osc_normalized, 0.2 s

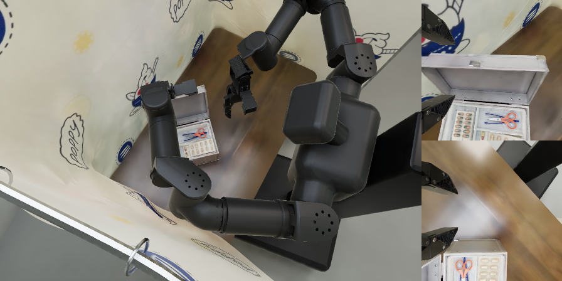R 293 -132 190, -12 18 -98, 78 62 2, 59. L 557 -31 281, 21 -27 -94, -59 73 -34, 88. Camera 198 358 1292, 12 -30 -95, -92 -38 0

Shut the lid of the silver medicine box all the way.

[-0.010, -0.001, -0.002, 0.000, 0.000, 0.000, -0.12, 0.005, -0.013, -0.004, 0.008, -0.001, -0.018, -0.63]
